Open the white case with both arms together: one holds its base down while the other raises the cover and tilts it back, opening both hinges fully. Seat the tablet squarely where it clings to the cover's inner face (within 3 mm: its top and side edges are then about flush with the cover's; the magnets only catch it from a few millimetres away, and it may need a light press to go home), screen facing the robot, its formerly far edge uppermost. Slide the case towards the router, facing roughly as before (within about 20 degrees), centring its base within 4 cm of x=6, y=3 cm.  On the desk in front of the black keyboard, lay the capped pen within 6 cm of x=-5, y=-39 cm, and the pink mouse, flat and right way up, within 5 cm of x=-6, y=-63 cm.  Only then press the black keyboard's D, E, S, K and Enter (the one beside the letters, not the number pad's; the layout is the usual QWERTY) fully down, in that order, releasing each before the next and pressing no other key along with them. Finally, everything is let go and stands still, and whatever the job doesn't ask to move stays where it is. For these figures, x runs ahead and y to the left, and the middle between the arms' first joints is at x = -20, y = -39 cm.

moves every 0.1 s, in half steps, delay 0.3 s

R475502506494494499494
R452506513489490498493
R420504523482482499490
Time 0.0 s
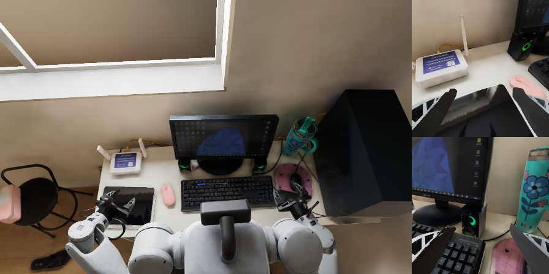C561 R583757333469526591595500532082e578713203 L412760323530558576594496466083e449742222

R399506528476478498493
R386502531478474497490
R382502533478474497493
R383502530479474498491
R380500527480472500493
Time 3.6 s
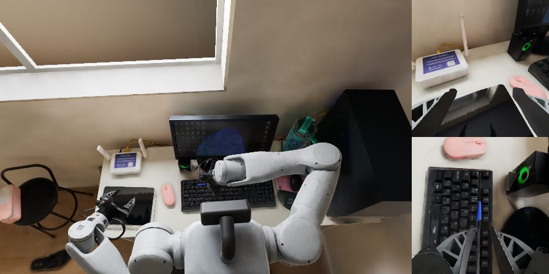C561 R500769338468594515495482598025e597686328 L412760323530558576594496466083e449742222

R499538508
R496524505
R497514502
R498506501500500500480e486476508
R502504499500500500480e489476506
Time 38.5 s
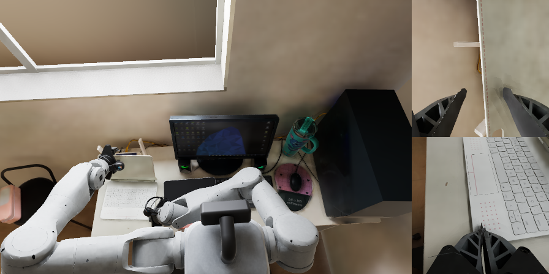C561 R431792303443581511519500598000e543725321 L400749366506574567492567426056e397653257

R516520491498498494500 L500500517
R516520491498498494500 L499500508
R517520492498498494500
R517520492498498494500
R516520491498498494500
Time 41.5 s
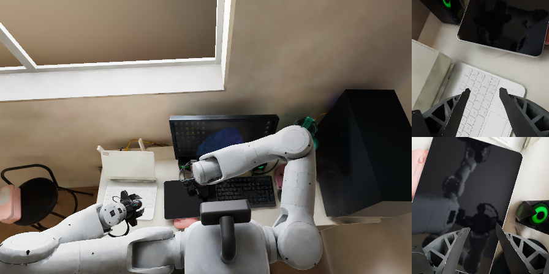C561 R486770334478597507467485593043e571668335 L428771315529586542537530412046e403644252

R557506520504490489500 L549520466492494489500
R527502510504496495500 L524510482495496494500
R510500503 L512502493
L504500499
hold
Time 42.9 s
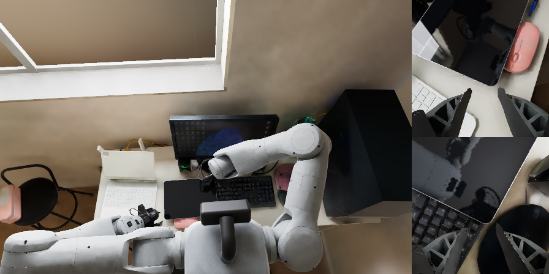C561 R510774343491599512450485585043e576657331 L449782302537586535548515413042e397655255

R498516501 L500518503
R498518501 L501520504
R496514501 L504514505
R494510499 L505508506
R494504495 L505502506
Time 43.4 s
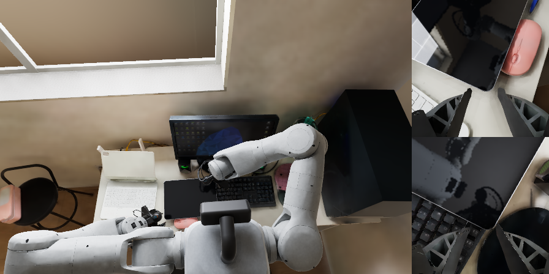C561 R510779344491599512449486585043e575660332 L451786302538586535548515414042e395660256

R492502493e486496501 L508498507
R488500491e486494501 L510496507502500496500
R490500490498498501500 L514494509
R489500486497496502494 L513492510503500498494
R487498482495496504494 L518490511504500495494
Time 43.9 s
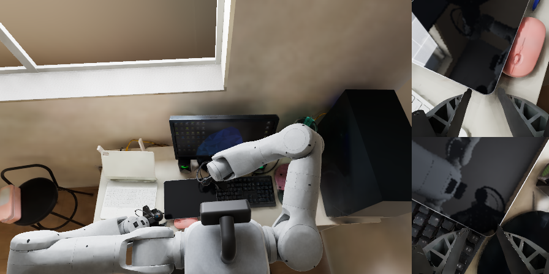C561 R509781343491599511449486585043e573661333 L452788303538586535548514413042e394663256

R484498482495496504494 L521488512505502494495
R483498480495496504504 L522486513505502494495
R483498480495496504500 L522488513505502494495
R483498480495496504500 L521488512505502494505
R483498480495496504500 L521488512505502494500
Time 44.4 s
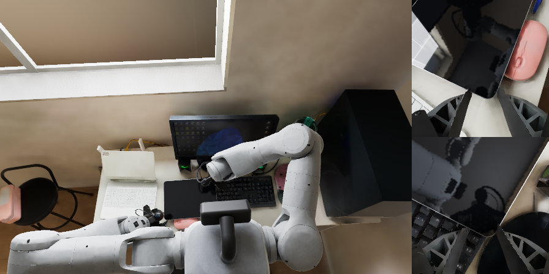C561 R508781343491599511448486584043e572660333 L453788303538585536549514414040e394663256

R483498480495496504500 L521488512505502494500
R483498480495496504500 L521486512505502494500
R483498480495496504500 L522486513505502494500
R483498480495496504500 L522488513505502494500
R483498480495496504500 L521488512505502494500
R478488481495496506500 L521478514508502494500
R474478479496496508500 L520468517511502494500
R464460482501496512500 L510458523514504495500
R456448485505498514500 L500452527516504495500
R442440486509496516500 L487450530522504499500
R433436488510494517500 L478450531523504500500
R422438489512494519500 L466458535524504499500
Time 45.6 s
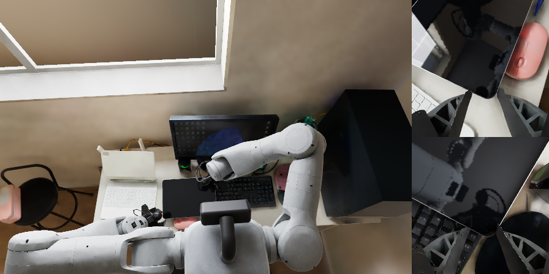C561 R507776343489598513449483584042e573658332 L450784304537584539548518414040e395659256

R411442492512494519500 L457464542526504501500
R401452492512492519500 L448474544526504501500
R395460494513492520500 L442480549527504500500
R392468493513492520500e444500505 L437486550524504499500
R391472494513492518500e435498504 L440490553524502499500
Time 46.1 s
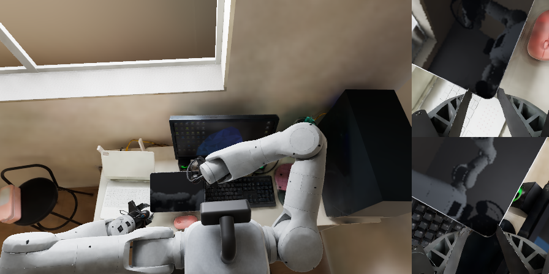C561 R493762346479594527451466581042e572655331 L436777311533579552546535418040e398651254

R393474498512490516500 L442490553524502499500
R395480494508490514500 L444492549520504497500
R398484494507492512500 L449492548518504497500e488530511
R398484494507492512500e431502492 L449490548518504497500e488530511
R400486493505492514500e430498487 L451492544516504495500
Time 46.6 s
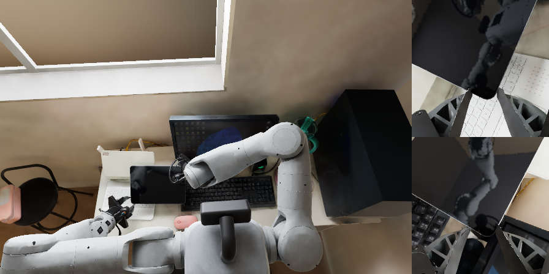C561 R471756350468586539454450573041e559656332 L412777321528570565543552426039e397655253

R401486494506492511500 L452492546516502495500
R409488496504492509500 L459490546516504495500
R414490492503492510500 L462490543516504495500
R429492486503492510500 L480490537514504495500
R444492482499492508500 L494490529511504494500
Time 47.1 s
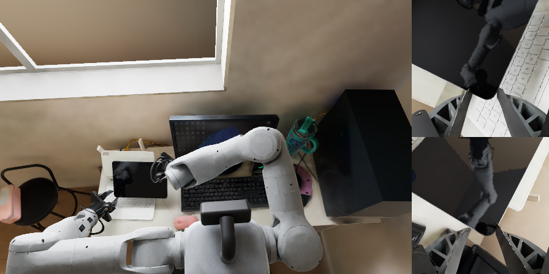C561 R451754354462581545455441567041e543657330 L391778329525564572542560432039e394663255

R460494480498494507500 L512488523508504494500
R472494479498494507500 L524488519505504494500
R478496477496494505500 L529488518505504494500
R478494477496494505500 L530488517507506492500
R478494477496494505500 L529486516507506492500
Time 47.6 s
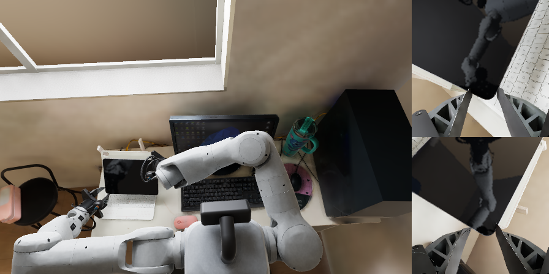C561 R442753356460578547455438564040e537660329 L382778332524561576541564435039e392668256

R478494477496494505500 L529486516507504492500
R478494477496494505500 L529486516506504491500
R478496477496494505500 L529488516504504492500
R478494477496494505500 L529486516505506494500
R478494477496494505500 L529486516507506492500
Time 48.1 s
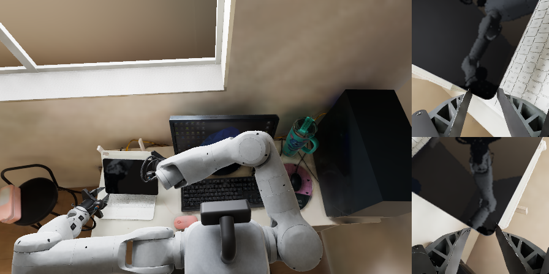C561 R442753356460578548455438564040e537660329 L382778332524561576541564435039e392669256

R478494477496494505500 L529486516507504492500
R466490485496494505500 L519484526506504491500
R455488494495494504500 L511482532506504491500
R448488504497494502500 L504482545507504490500
R447492510497494502500 L506486551506506488500
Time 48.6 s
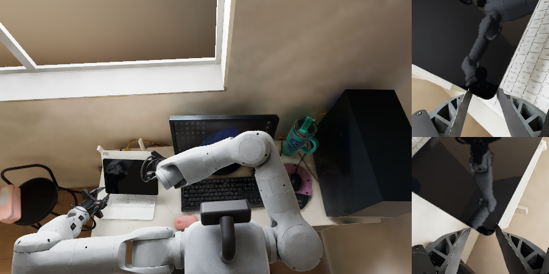C561 R442753356460578547455438565040e536660329 L382778332524561575541564435039e392669256

R459500508497494502500 L513492550508506491500
R468510504498494504500 L522496546510506493500
R475514494496494505500e496528508 L530500537507506492500
R478512487495494504500e500528510 L531500532507506492500
R477508480494496505500 L530494527507504492500
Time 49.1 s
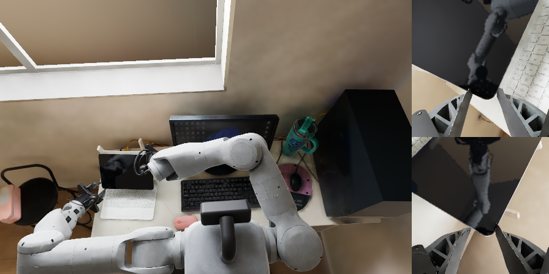C561 R436752362461579547454439565040e531660327 L376779339525561575542563435039e392674257

R475504476495494506500 L531490524507504492500
R475500474496494505500 L530488523507504492500
R477500472495494504500 L531486522507506492500
R477500472494494505500 L530486520507506492500
R477498472495494506500 L530486520507506492500
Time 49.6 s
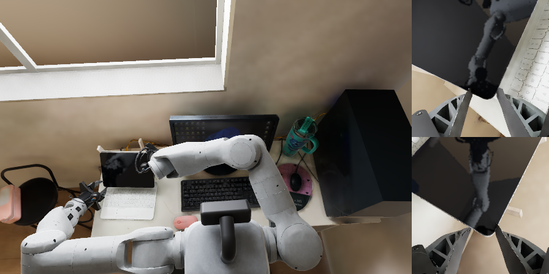C561 R436754365461579547454439564040e531664328 L376781341525561575543563435039e391677257

R477498472496494505500 L532484519507506492500
R477500472495494504500 L530484517507504492500
R477500472495494504500 L530484517507504492500
R477498472495494504500 L530484517507506492500
R476498471496494505500 L530484517507506492500
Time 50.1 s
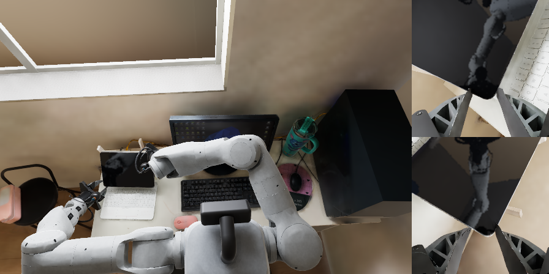C561 R436754365461579547454439565040e531664328 L376781342525561575542563435039e391678257

R476500471496494505500 L530484517507506492500
R478500471495492504500 L530484517507506492500
R478500471495492504500 L530484517507506492500
R477500472495494504500 L532484519507506492500
R477500472495494506500 L532484519507506492500
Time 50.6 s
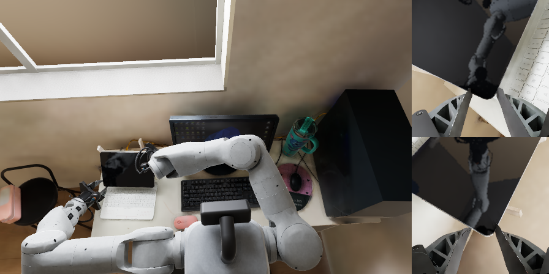C561 R436754366461579547454439565040e531664328 L376781342525561575542563435039e391678257

R477500472495494506500 L530484517507504492500
R478500471495494504500 L532484519507504492500
R477498470495494504500 L532486519507506492500
R476498471495494504500 L530484517507506492500
R476500471495494504500 L530484517507506492500
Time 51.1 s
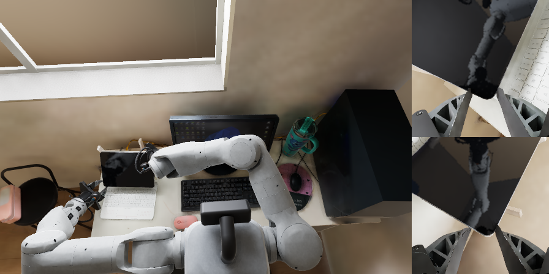C561 R436754366461579547454439565040e531664328 L376781342525561575542563435039e391678257

R477500472496494505500 L530484517507506492500
R478500471496494505500 L532484519507506492500
R478500471494492505500 L532484519507506492500
R478500471494492505500 L533484518507506492500
R477498472495494504500 L532484519507506492500
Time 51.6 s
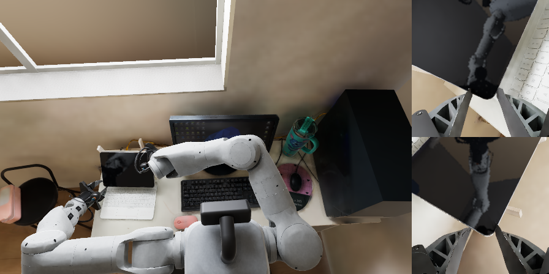C561 R435754366461579548454439565040e531664328 L376781342525561575542563435039e391678257

R477500472495494504500 L532484519507506492500
R478500471496494505500 L532484519507506492500
R478500471496494505500 L532484519507506492500
R478500471495494504500 L532484519507506492500
R477500472495494504500 L532484519507506492500
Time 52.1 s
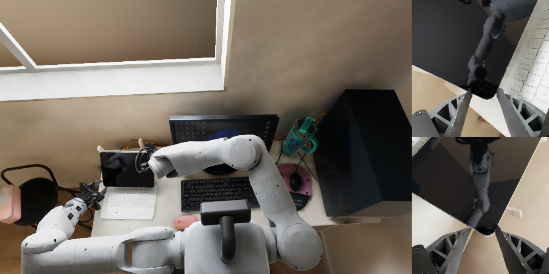C561 R436754365461579547454439565040e531664328 L376781342525561575542563435039e391678257

R477500472495494504500 L532484519507504492500
R478500471495494504500 L532484519508504491500
R478500471495494504500 L532484519508506491500
R478500471496494505500 L532484516507506492500
R478500471496494505500 L532484516507506492500
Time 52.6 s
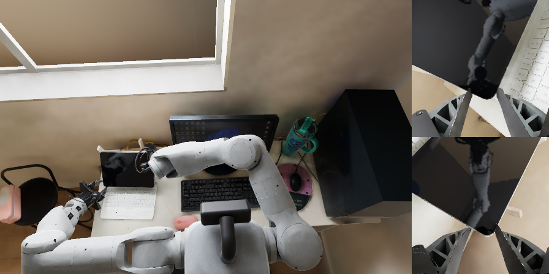C561 R436754366461579547454439565040e531664328 L376781342525561575542563435039e391678257

R478500471495494504500 L530484517507506492500
R478500471494494505500 L532484519507506492500
R477500472494494505500 L533484518507506492500
R480498477495494504500 L525488514505504494500
R485498484497496502500 L520490510504504495500
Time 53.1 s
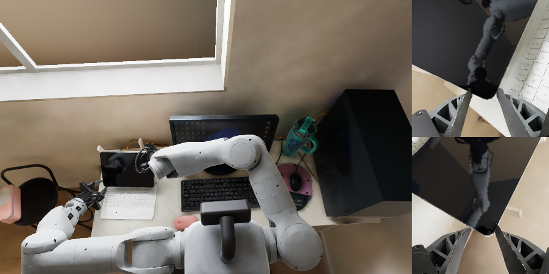C561 R436754366461579548454439564040e531664328 L376781342525561575542563435039e391678257

R491496492500498503500 L512494506503502498500
R498496501501500502500 L504498499500500500500
R502496503500500500514 L500500497500500500514
R506494505e510506507 L496500495
R506486495500502500496e515502506 L492492486500500500496
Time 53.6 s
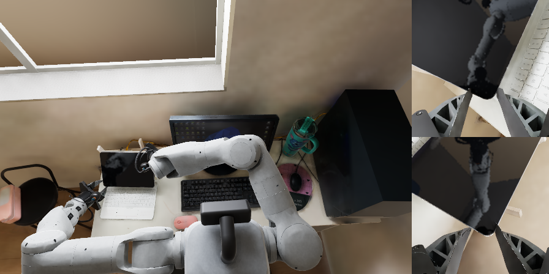C561 R436754366461579547454439565039e531664328 L376781342525561575542563435039e391677257

R503482480498502501492 L493484478498500501491
R496480475 L494478475
R498478481 L493478478
R507486470494504505486 L499480486
R518494457486508508486 L501482492
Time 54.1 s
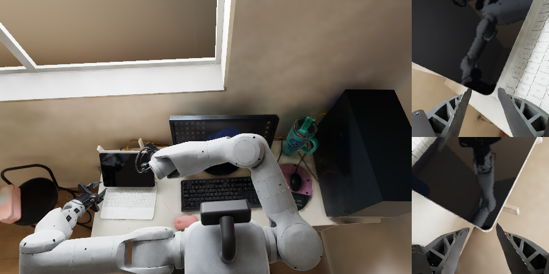C561 R437751364461579548455439565044e534664329 L376779339525561575542563435042e391675257

R517518432475516514484 L509476498500500500494
R511534412468522517490 L514470502498498501494
R500558397462524519488e520576520 L530462520498496507487
R489566396461526522491e511588512 L545454536497494510490
R490570397461526522490 L559448548497492510485
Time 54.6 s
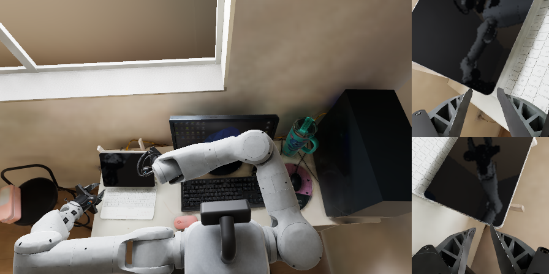C561 R440751354460581543466444576025e540668332 L377774336525562575543562434038e393668256

R491572394458526521494 L562448553496492511489
R491572394458526521495 L569448556496492511486
R489572396460524520500e505582486 L566448555496492511490
R481574402463522518496e492574479 L564452552496494511488
R474576412471520514500 L561454552497494510493
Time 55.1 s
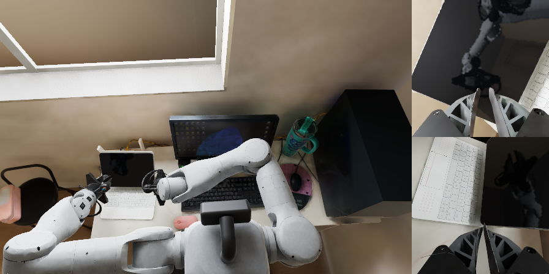C561 R439768329452584525497470595006e544692334 L389765346512568573542563435015e396657254

R472572426477516510500 L544470539499496506500
R474566442483510508500 L529486528
R486548471491506504500 L513502518
R500538487e501534482 L508508514
R505524496498500497500e506526488 L500512510
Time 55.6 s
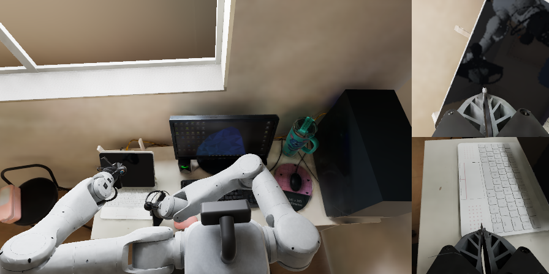C561 R432785308443581513518497598000e542711328 L401756357502571571541564435000e397654253

R511522494496500495500 L500512510
R510518497 L500510510
R514520495498500494500 L502508509
R515520496498500494500 L501506504
R515518496498500494500 L501506504
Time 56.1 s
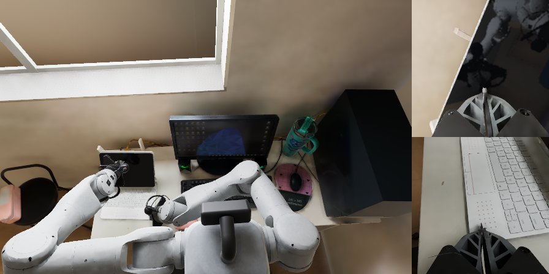C561 R431791305443581511519500598000e541718325 L403758361502571571541564435000e395658255

R515518496498500494500 L500504503
R515518496498500494500
R514518495498500494500
R514518495498500494500
R515518496498500494500
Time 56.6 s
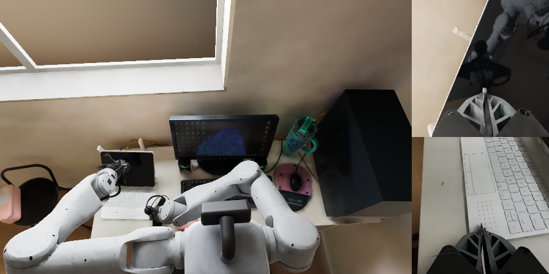C561 R431791305442581511519499598000e541718325 L403759362502571571541564435000e395660255

R515518496498500494500
R514518495498500494500
R514518495498500494500
R510514497499500496514 L500498497498500501514
R509510498498500497505 L501494494500500500506
R509496496498498497506 L492484483500500500510
R508482494498498494505 L483476470500500500507
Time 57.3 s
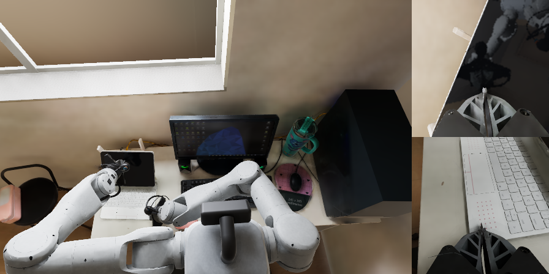C561 R431791305443581512519499598002e541718325 L403759362502571571541564435002e395659255

R519460496500496487522 L460464453501498502522
R527442492498492481519e500476513 L442460439501498502518
R553450488498488471527e499462518 L418468434500498503524
R578464487497488462519 L402480436500498503516
R594476485498486457526 L393492438500498503521
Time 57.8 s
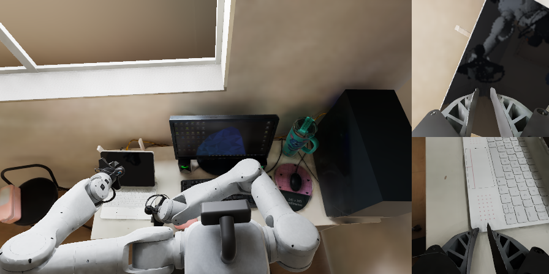C561 R436787304450586510516498599022e541714327 L399754354504571570541563434026e398652252

R600484483498484454519e480414523 L390500440500496503515
R601490484499482456521e472398519 L395504444500496503517
R601492494502484456513 L402504446500498503511
R575494496500488467509 L427506460498498501507
R549496498502490479500 L448504471
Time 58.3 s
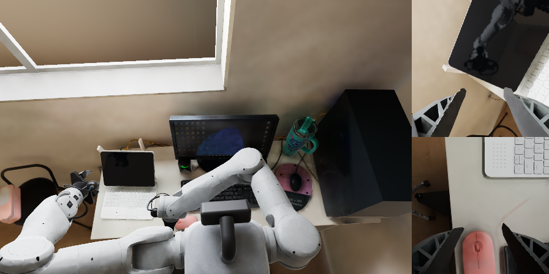C561 R460781298486599501503500600064e539700331 L375751338503571571541564435061e403645249

R526500498502496489500e485462496 L478502487
R506500501e490476497 L491502494
R501500504
hold
hold
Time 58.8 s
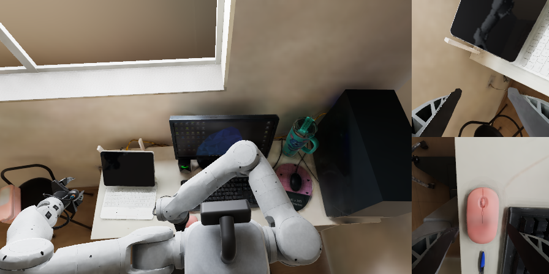C561 R475780297508600501495500600075e534686332 L361751331501571570541564435070e401647249

hold
R500510500
R502520499
R505532496
R505540496e492510496
R505540496497502500495e489504496
R504536502499500498495
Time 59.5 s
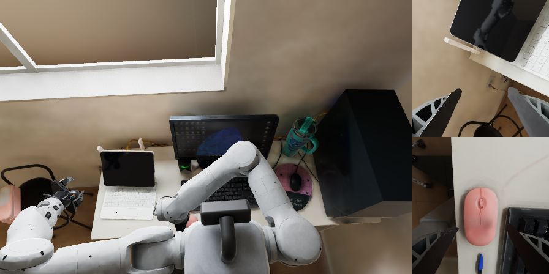C561 R475783297508600502494499600075e534687332 L361752331501571570541564435070e401647249

R503526500
R504518495
R500508497500500500476e490488497
R502504499500502500476e490484497
R501500504502500499487
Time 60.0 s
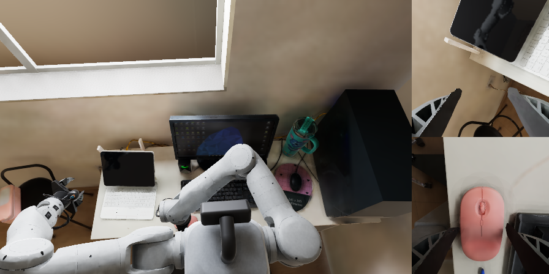C561 R476791297509600500495500600071e532691331 L361752331501571570541564435070e401647249

R500500500500500500489
R500500500500500500489
R500500500500500500489
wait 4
R506486501
R511472502
R530462507500502500490
R551460512500506497490e531438514
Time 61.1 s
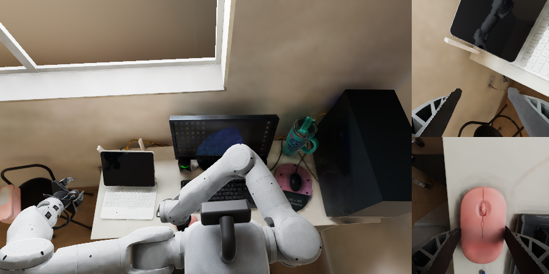C561 R476792297509600500495500600058e532688331 L361752331501571570541564435070e401647249

R580472513501508494490e544436515
R600486517501508494490
R614492515500510493490
R612492513500510493490e572456509
R613494510500510493490e570454503
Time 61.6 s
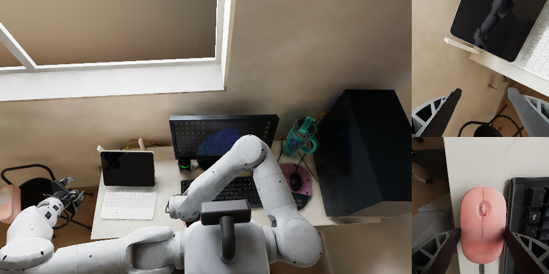C561 R490784299511599500500500600058e540677334 L361752331501571570541564435070e401647249

R614496512502510493490
R614500505501510494490
R614502499498508494490
R614504495498508494490
R615506494498510494490e578474481
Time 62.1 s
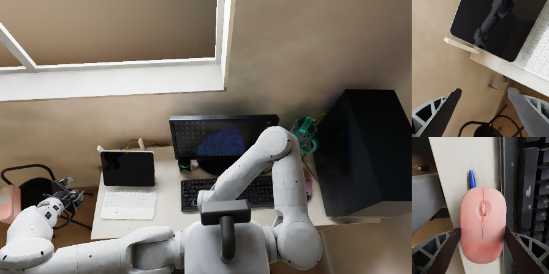C561 R519783302517599498510500600058e560668336 L361752331501571570541564435070e401647249

R611508492499510496490e574472475
R609508496501508494490
R593514490499506496490
R580520493
R558522494e522494489
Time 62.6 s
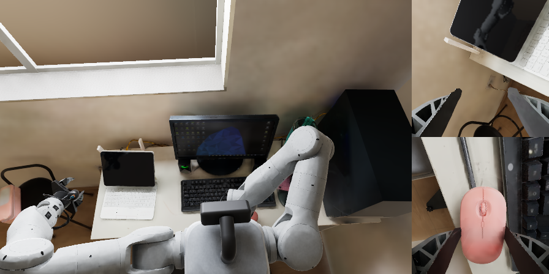C561 R548785302520598497517499599058e582664332 L361752331501571570541564435070e401647249

R541524494e499496498
R524518502
R513512500
R504506499
R502504499
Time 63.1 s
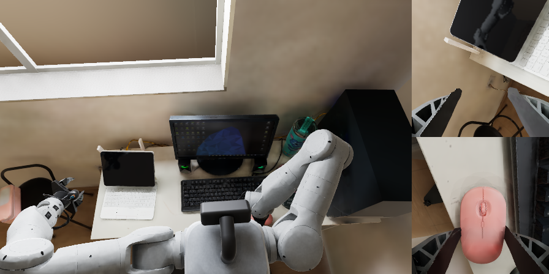C561 R562790301521598497519499598058e592663328 L361752331501571570541564435070e401647249

hold
hold
hold
hold
R500500500499500498519
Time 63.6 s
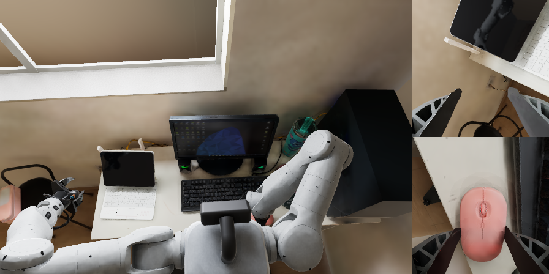C561 R564791301522598496519500598058e592664328 L361752331501571570541564435070e401647249

R500498500499500498519
R488484504500500500508
R479472506
R452462519501494504483
R432456529500490507484e456452501
R411458544503488510475e442450503
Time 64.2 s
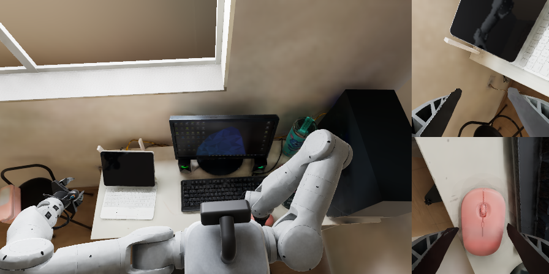C561 R563789301523597495520500598074e591662328 L361752331501571570541564435070e401647249

R400464557504486512482
R393468558504486512477
R391470554503486510485
R386478548502488509483e422480506
R384486542502490509489e410484507
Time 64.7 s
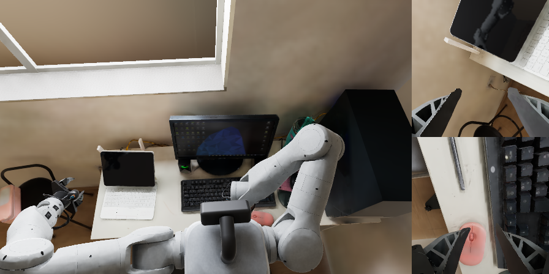C561 R545780308516599497511502599042e582654328 L361752331501571570541564435070e401647249

R386490541503490508487
R383494538503492508491
R384496529500492507492
R389496528499492506500e414502492
R415496524501496504495e422488483
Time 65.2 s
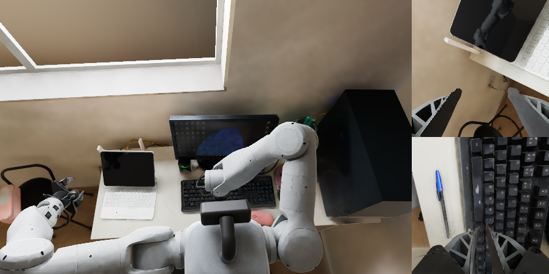C561 R514776321508600500500500600012e562651330 L361752331501571570541564435070e401647249

R444496525504496502500
R474498512
R490498503
hold
hold
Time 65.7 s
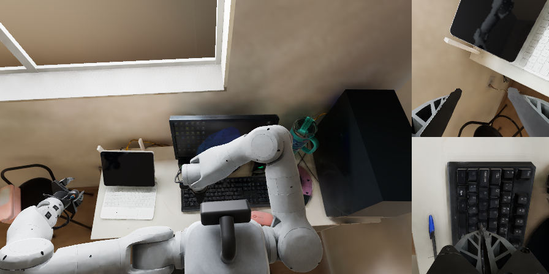C561 R493775326504600500495500600000e546653329 L361752331501571570541564435070e401647249

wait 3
R500516497
R500532497
R503538498
R503534500e480510500
R503526500e482504496
R505520504
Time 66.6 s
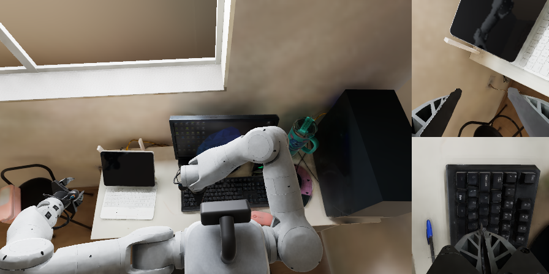C561 R491779326504600500495500600000e544655330 L361752331501571570541564435070e401647249

R502516503
R502512503
R502506503
R502504503
R502502503
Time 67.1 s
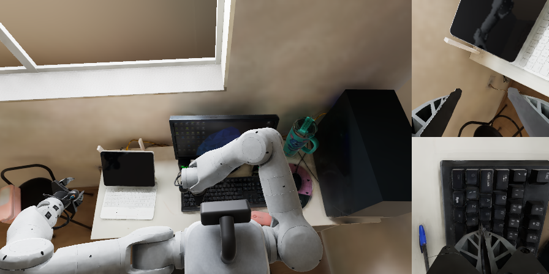C561 R491784326504600500495500600000e541658330 L361752331501571570541564435070e401647249

R502502503
R502502503
R502502503
R502502503
R502502503
R502490503
R502478503
R497478512
R494486522
R493496528
R494500525
